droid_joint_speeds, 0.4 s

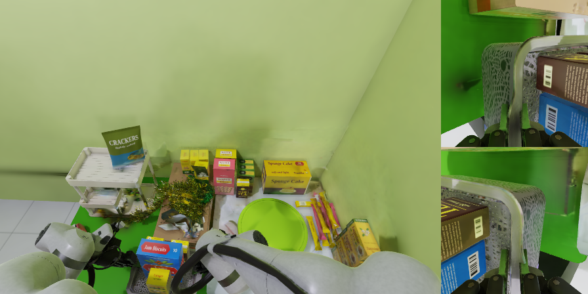R joints 5 -7 53 -155 99 156 -30, 233 147 127, -2 60 -80, -2 -80 -60, 15. L joints -1 -18 51 -158 -14 120 56, 247 378 137, 3 -60 -80, 1 -80 60, 15. Camera -44 60 1073, 70 1 -71, 3 -100 1

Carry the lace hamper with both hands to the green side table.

[0.04, 0.33, -0.08, 0.12, 0.28, 0.18, -0.46, 1.00, -0.09, 0.31, 0.00, 0.03, -0.32, 0.07, 0.28, 1.00]
